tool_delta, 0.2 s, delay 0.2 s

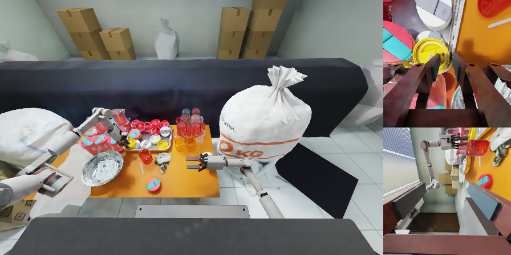R -30 621 328, -100 1 0, 1 100 0, 77. L -461 762 546, 14 99 3, 17 1 -98, 24. Base. Camera 842, 0 73 68, 100 0 0

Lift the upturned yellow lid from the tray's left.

R500500500500500500501 L498500514500500500499 B500500500
